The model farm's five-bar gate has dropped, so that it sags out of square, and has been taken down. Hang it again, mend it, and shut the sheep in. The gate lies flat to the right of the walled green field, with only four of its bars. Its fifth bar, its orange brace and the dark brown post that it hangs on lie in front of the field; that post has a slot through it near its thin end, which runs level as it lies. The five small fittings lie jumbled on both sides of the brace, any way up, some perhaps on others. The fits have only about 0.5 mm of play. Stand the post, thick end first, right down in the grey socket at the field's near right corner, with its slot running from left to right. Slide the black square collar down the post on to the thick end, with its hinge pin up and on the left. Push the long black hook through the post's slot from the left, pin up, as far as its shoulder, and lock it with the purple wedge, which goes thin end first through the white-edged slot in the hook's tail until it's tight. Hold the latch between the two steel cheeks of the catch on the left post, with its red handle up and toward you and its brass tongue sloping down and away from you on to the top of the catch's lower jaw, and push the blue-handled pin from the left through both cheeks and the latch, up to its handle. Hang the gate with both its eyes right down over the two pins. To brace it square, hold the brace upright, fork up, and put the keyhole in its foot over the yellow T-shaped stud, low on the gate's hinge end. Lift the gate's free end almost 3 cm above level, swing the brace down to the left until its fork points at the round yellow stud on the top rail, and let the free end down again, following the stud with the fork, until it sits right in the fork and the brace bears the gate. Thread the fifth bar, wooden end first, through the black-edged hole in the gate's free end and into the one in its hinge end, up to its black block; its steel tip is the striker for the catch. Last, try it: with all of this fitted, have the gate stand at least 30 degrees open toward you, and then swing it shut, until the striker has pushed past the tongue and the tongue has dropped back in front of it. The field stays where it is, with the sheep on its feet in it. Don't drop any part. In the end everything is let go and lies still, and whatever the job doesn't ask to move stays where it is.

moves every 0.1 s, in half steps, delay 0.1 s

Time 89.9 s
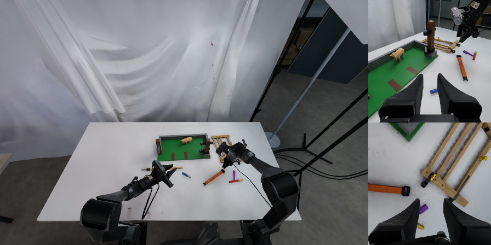C548 R565719369510596525570476567037 L481703349572533561564500424023

R520528483490550516500
R518528485489550515500
R518528485489550515500
R517528483489550515500
R516526481489550515500
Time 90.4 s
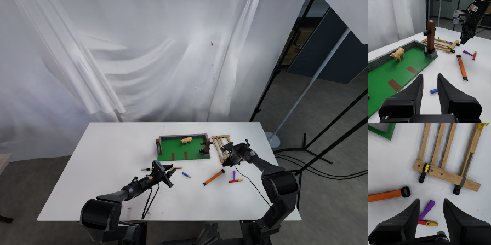C548 R569723366508598517590486541037 L481703349572533561564500424023

R516526481489550515500
R516526481490552513500
R516524481489548512500
R510520487492536509500
R508518488491532508500
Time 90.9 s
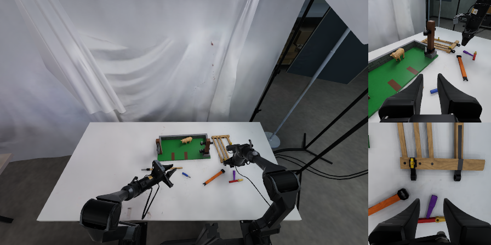C548 R572727363504599510600495508037 L481703349572533561564500424023

R507518486491532508500
R508518488491534508500
R508518488492534509500
R507518486492532509500
R504516489492522506500
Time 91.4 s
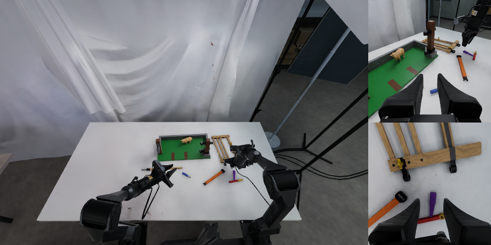C548 R574728361503600506599498490037 L481703349572533561564500424023

R502512493494514505500
R502510496495506504500
R500508497497504503500
R500508497
R499508498
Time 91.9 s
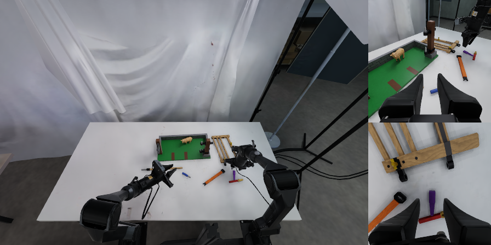C548 R575729360501600505599499484037 L481703349572533561564500424023

R499506498
R499504498
hold
hold
hold
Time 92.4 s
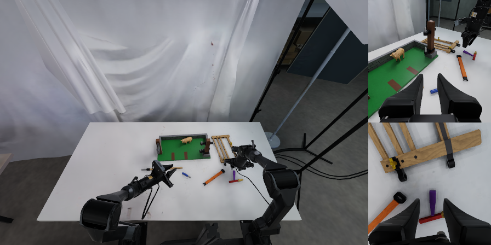C548 R574730360501600503598500483037 L481703349572533561564500424023

R502518499497500500500
R503534497496500501500
R503540497496500501500
R501528502
R500522506500498500500
R501520507
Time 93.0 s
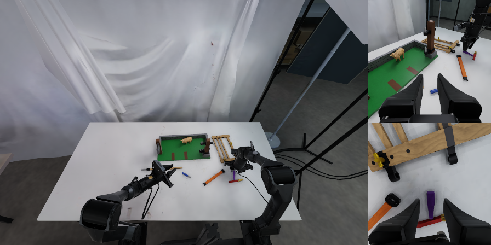C548 R575736358500600498598499481037 L481703349572533561564500424023

R501520507
R499516508
R501516507
R500516506
R500518506
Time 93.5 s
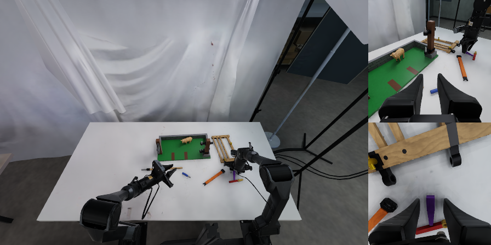C548 R575739358500600498598499481037 L481703349572533561564500424023

R500514506
R500508506
R498502507
R498502507
R500504506
R500502506
R498502507
R498504507503498500463
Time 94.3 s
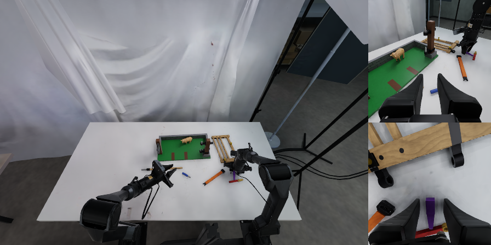C548 R575741358500600498598499482037 L481703349572533561564500424023

R498504507503498500463
R500504506503498500478
R500502506503498500487
R498502507503498500487
R498502504503498500487
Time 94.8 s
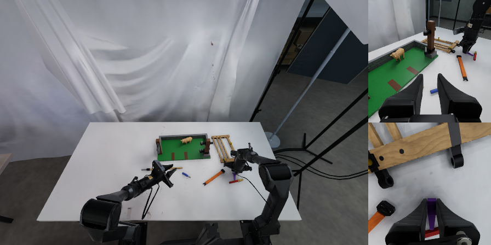C548 R575741358500600498598499482013 L481703349572533561564500424023

R498502504
hold
hold
hold
hold
hold
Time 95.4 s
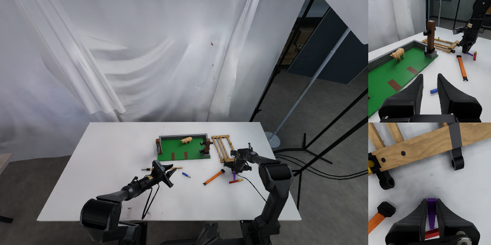C548 R575741359500600499598500482013 L481703349572533561564500424023

hold
R500474500
R499446498
R485442497498486501490
R472442500500472500490
R459458501500458500490
R452468502500452500490
R450474500500450500490
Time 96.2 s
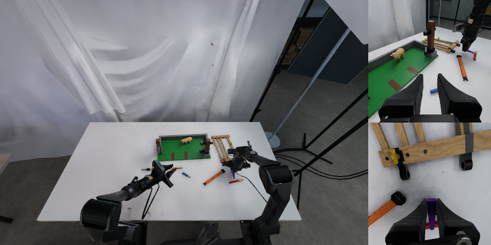C548 R571736359500600499600500498013 L481703349572533561564500424023

R449476498502450499490
R449478496500450500490
R448478494500450500490
R450478493500450500490
R448480491499450498490
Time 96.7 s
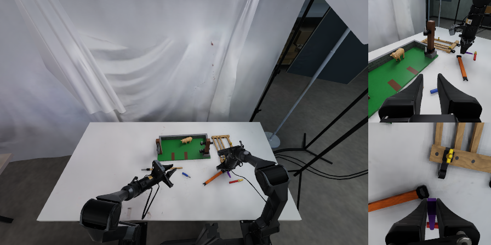C548 R560734359500600501594500533013 L481703349572533561564500424023

R447482490499450498490
R448484488499450498490
R450484487499450498490
R450482487499448498490
R448482488499448498490
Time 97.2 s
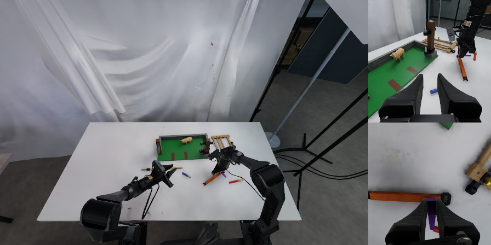C548 R550734358500600501577500564013 L481703349572533561564500424023

R447482490499450498490
R444484492499450498490
R444484495499450498490
R442484496499450498490
R441484495499450498490
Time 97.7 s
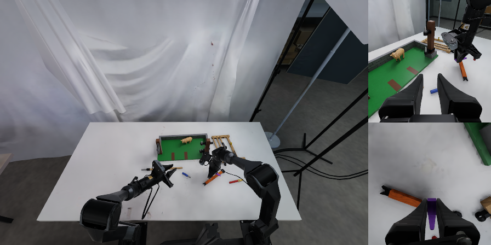C548 R538734357500600501550499587013 L481703349572533561564500424023

R438484492499448498490
R438484489499448498490
R440484488500450497490
R440484485500450497490
R445486484499452498490
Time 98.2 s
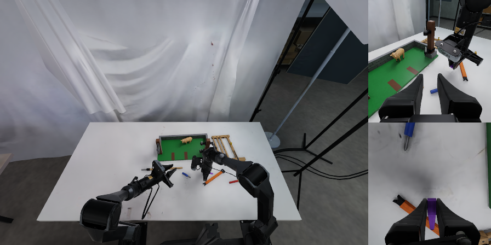C548 R525734356499600502516499599013 L481703349572533561564500424023

R449488486499456498490
R468488490499470498490
R484498493499484498490
R495506494499494498490
R497512497
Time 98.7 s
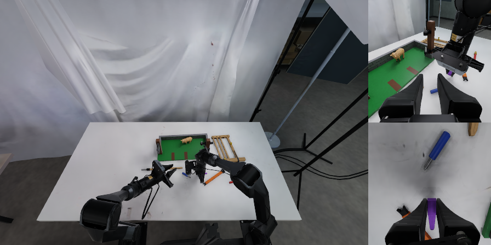C548 R517736353500600501493499600013 L481703349572533561564500424023

R497510497
R499508498
R499508498
R500506497
R500506497
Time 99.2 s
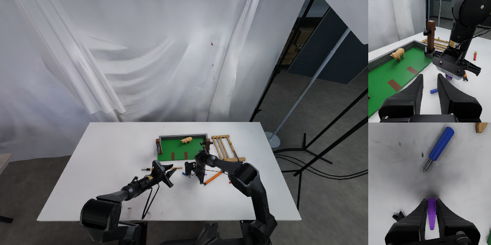C548 R517740354500600501492499600013 L481703349572533561564500424023

R499504496
R499498496
R500496497
R500496497
R499496496
R499496496
R500496497
R500496497
R500496497
R500496497
R500496497
R500496497
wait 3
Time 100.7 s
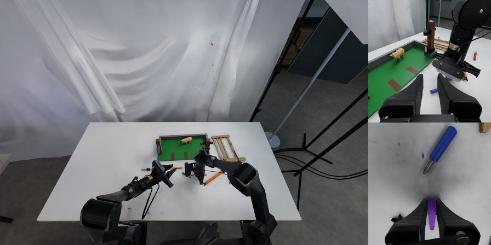C548 R516741353500600501492499600013 L481703349572533561564500424023

hold
R501498502500500500514
R500500503500500500512
R500500503501500502509
hold
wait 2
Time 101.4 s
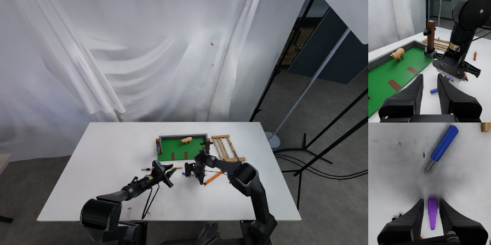C548 R517741353500600500492500600024 L481703349572533561564500424023

hold
R501472502 L490476513500508500516
R501446502 L481452527500514500516
R513428510498510510500 L485466526498526507508
R524420516496518517500 L492494515494534515500
R529426522495524522500 L515532496494536515500
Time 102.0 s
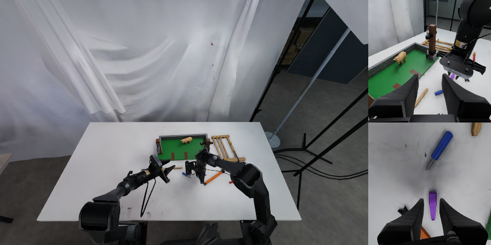C548 R517734353497600501494499600024 L478698353576535556559501419038

R532434523497524524500 L533558480495536512500
R533446517495522522500 L545568475495532510500
R533448514497522521500 L551566473499532508500
R533446511497522521500 L554566471501534507500
R533446511500520521500 L551564470502532506500
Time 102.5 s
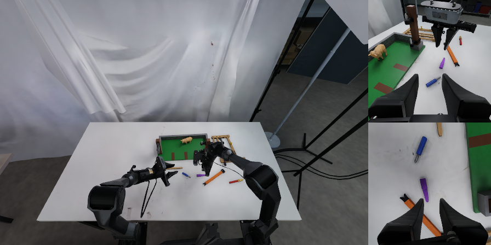C548 R524721358481598501512501599024 L483710349582544536540501408038

R533446511501520523500 L557560484501530504500
R533444511501520523500 L563556497501528504500
R532446513501520523500 L566552507501526502500
R532444513504520523500 L568548519501524502500
R532442510504520523500 L571546529501520502500
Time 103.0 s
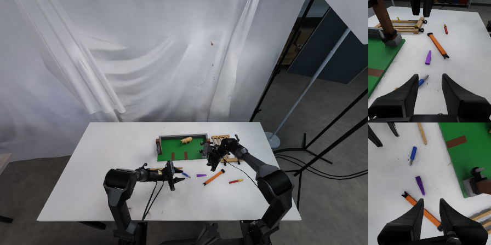C548 R531710361467594507527502596024 L494724346586548518520501402038

R531444508504520523500 L571540532498518501500
R536436509506522526500 L567540527500514503500
R540428508509524529500 L563540525498512504500
R531442505508518522500 L546530514498508504500
R531440505511518522500 L526518509
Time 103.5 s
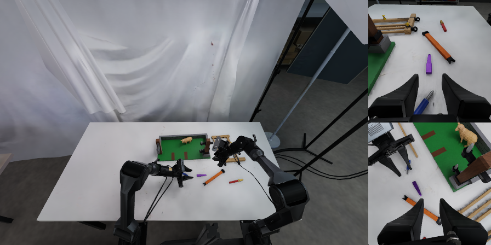C548 R538698364453586519542503591024 L507732351587549509509502400038

R535436504512518524500 L511510504
R531446505510516521500 L507506502
R532440504512516521500 L507504502
R535434502514518522500 L507504502
R531444500513516518500 L507504502
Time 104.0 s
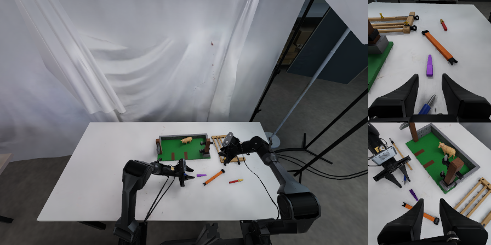C548 R545686365445577532553503584024 L509733352587549508508501400038

R533438499515516521500 L504504502
R534434497518518521500
R530442498515516518500
R526444497516514516500
R525450495514512514500
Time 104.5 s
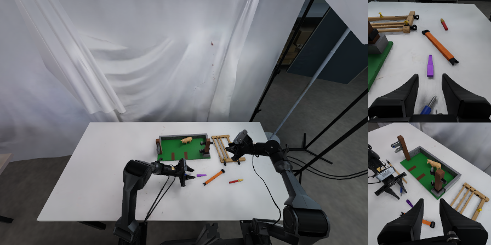C548 R553673365441564549565501576024 L509734352587549508508501400038

R525454495513512512500
R519460495512510511500
R512472495509506508500
R510476497508504506500
R510478497508504506500
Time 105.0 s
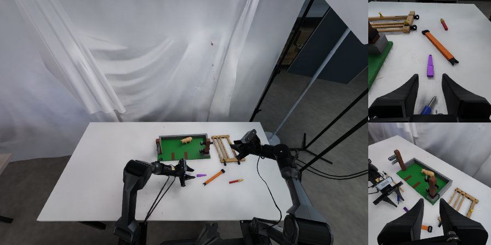C548 R557667364441557558570500571024 L509734352587549508508501400038

R510478497508504506500
R509478495507504505500
R507480496507504505500
R507480496507504505500
R506484498504502505500
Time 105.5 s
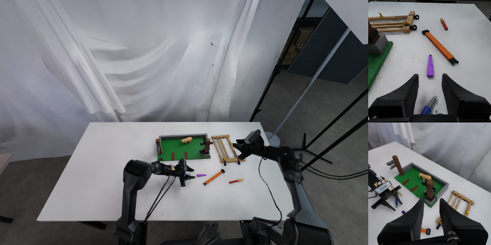C548 R559664363442552563573499568024 L509734352587549508508501400038

R504488499
R502492499
R499492498
R499492498
R499492498
R500494500
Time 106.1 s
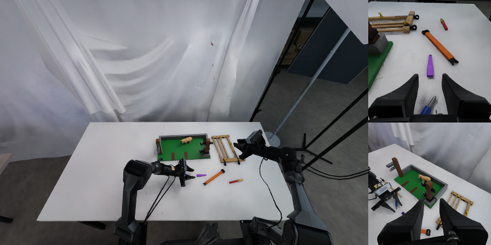C548 R560663363442551564574499568024 L509734352587549508508501400038

R500494500
R500494500
R501496502
R501496502
hold
hold
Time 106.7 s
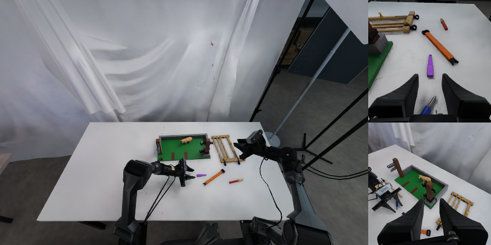C548 R560662363442550564573499568024 L509734352587549508508501400038

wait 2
L516510500
L528518502
L534522503500502500500
L524514506
L519510507
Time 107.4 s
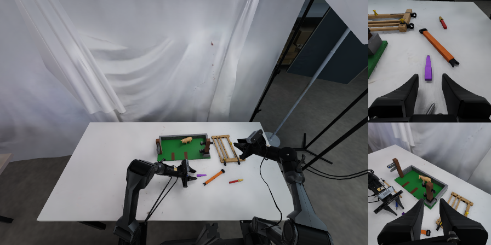C548 R560662363442550564573499568024 L513737352586550506506500400038

L519508507
L519508507
L515506506
L514506507
L515506506
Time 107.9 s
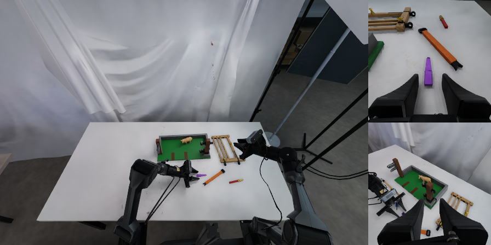C548 R560662363442550564573499568024 L517739352586550505506500400038

L516506507
L512504505
L510502505
L504498505
L502498506
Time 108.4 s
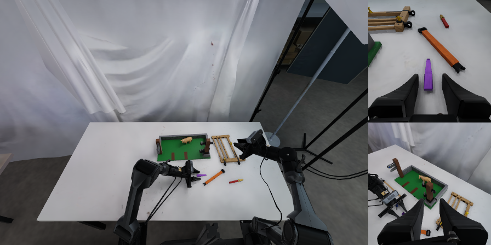C548 R560662363442550564573499568024 L519740352586550505506500400038

L502498506
L502498506
L501498504
L501500502500500500462
L500500500500500500462
L500500500500500500477
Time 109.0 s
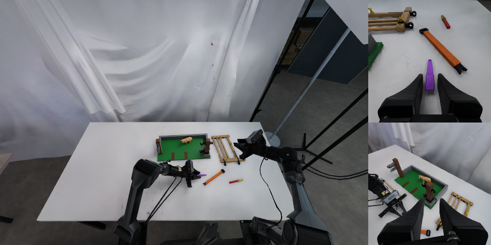C548 R560662363442550564573499568024 L519740353586550506507500400018

L500500500500500500488
L499500498500500500488
L499500498500500500488
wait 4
L502472499
L502444499
L527442511498494507490
L552452522498488513490
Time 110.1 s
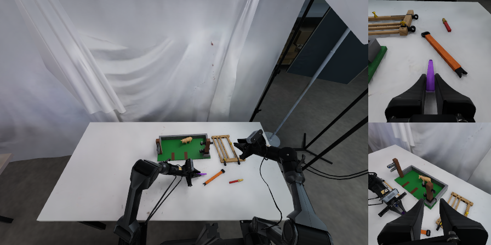C548 R560662363442550564573499568024 L520735354586551508509501400013

L559470526499488514490
L558480540501476517490
L552488553502466521490
L546490561504458520490
L540484563504452517490
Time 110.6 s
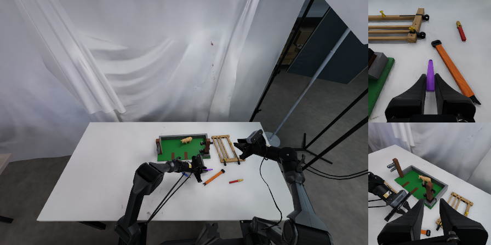C548 R560662363442550564573499568024 L531733360577561519522503402013

L531480558504450515490
L527478553503448510490
L521472547504448507490
L520468543504446505490
L517460536504446502490
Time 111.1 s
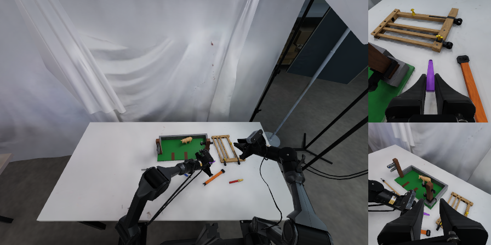C548 R560662363442550564573499568024 L537730370559567545551512415013

L513456528506446498490
L511450519506446495490
L507446515510448494490
L505442506510448494490
L498442501509446489490
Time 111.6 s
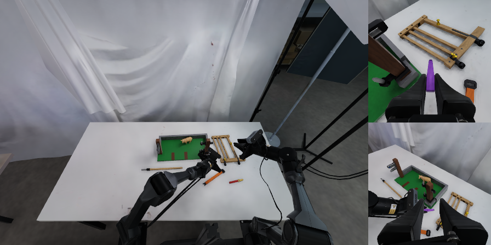C548 R560662363442550564573499568024 L541721374538564567579515441013

L495440494508448488490
L491440486508448485490
L487440482510448484490
L486442480509448482490
L482450494510448481490
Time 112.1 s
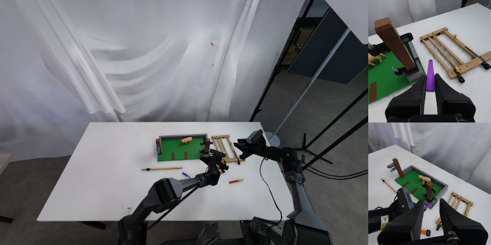C548 R560662363442550564573499568024 L541712371519558579594511469013

L479456510509450479490
L477466525510454481490
L478474529510462484490
L482480525508472488490
L487484522506482492490
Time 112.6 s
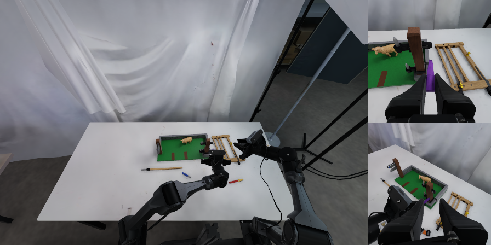C548 R560662363442550564573499568024 L538707372501553585600501498013

L489484525506490495490
L491486526505492496490
L489486527505494496490
L489484530506494498490
L491486526504494499490
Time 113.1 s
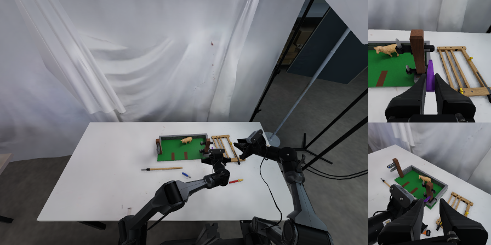C548 R560662363442550564573499568024 L538707375498552586600499503013

L493484519
L492486515
L491486511
L489486512
L489486512
L491486511
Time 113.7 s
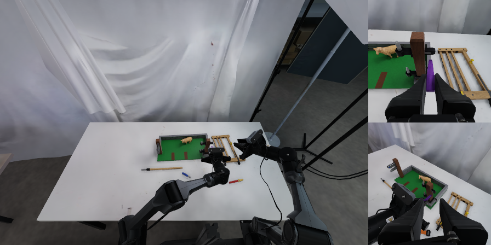C548 R560662363442550564573499568024 L538706377498552586600498504013

L495488507
L498492504
L500494503
L501496502
hold
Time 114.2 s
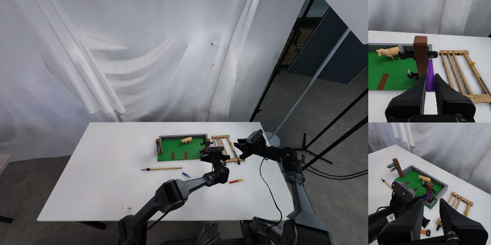C548 R560662363442550564573499568024 L537705378497551586600498505013

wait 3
L501498502
L500496503503498500490
L500496506501496502490
L498500507503496503490
L498504510
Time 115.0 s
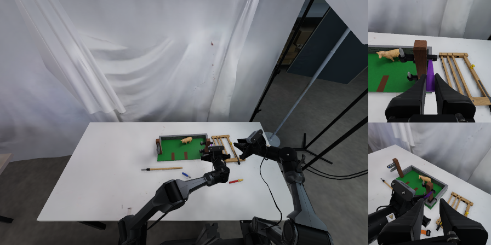C548 R560662363442550564573499568024 L537703378496549587600497506013

L498508510
L496508511
L499508511
L499506511
L499508514
